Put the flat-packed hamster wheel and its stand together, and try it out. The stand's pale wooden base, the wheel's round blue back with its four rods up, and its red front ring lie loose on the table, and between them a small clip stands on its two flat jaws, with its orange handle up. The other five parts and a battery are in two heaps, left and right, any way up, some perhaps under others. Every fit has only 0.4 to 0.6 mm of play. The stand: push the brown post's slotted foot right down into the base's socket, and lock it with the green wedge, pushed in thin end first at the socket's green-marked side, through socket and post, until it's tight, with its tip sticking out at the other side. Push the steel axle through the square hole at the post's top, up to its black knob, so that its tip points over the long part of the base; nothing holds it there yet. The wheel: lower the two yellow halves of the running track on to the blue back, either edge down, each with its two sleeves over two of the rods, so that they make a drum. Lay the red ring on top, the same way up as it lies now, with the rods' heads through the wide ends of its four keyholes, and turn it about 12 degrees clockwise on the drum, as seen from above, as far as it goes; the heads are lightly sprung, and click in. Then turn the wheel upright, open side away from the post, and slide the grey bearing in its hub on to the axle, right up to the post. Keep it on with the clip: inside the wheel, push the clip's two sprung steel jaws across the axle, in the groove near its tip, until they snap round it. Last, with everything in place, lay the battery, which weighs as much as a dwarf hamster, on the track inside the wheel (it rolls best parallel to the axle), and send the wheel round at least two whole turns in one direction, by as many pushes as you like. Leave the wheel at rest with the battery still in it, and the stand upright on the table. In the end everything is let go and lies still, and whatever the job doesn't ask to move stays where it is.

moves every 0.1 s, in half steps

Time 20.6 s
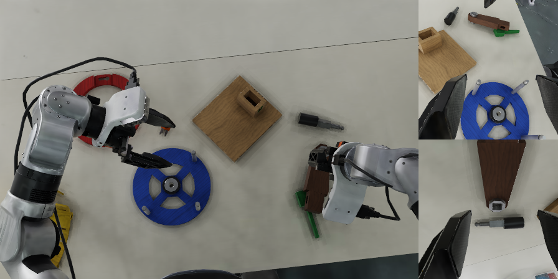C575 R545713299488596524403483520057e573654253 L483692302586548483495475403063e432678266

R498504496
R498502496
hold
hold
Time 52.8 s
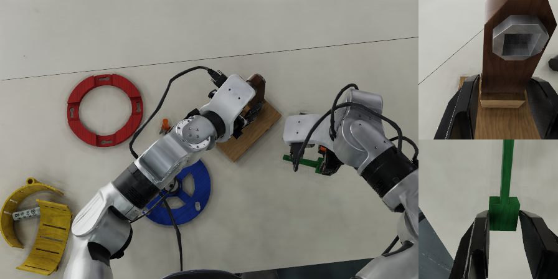C575 R545717299491597478525523594024e563662269 L516713331561551561570502428039e456688270

R483516523494536498490 L500506498
R483524519494522498490 L500506498
R485516523498518498490 L498506498
R489510517500512498490 L498506498
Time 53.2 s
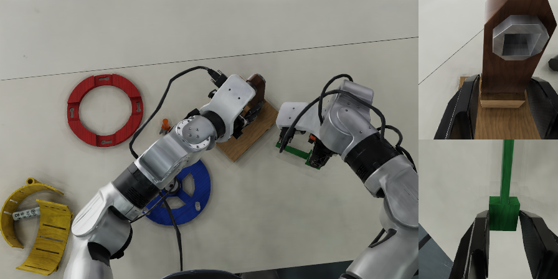C575 R542720303489597477538525589024e558663273 L516713331561551561570502428039e456688270

R491508511500510498490 L500506498
R496504508 L500506498
R496500504e492490506 L498506498
R496498504e494488504 L498506498
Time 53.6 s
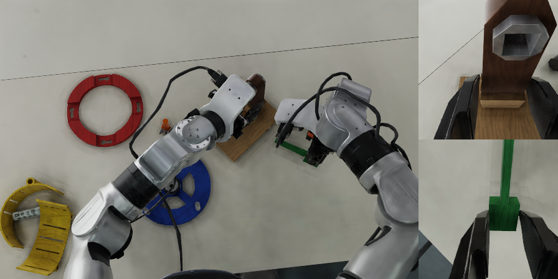C575 R541721304489597477541525587024e557663274 L516713331561551561570502428039e456688270

L500506498
L500506498
R498496504 L498506498
R498496504 L498506498
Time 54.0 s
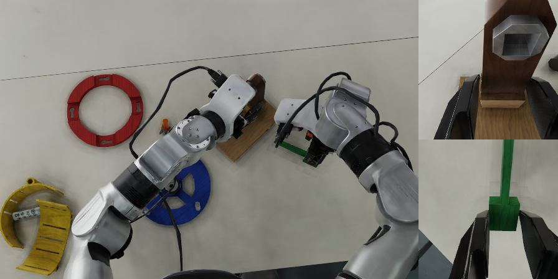C575 R541721304489597477541525587024e557662274 L516713331561551561570502428039e456688270

L500506498
L500506498
L498506498
L498506498
L500506498
L500506498
R502512502500498498490 L498506498
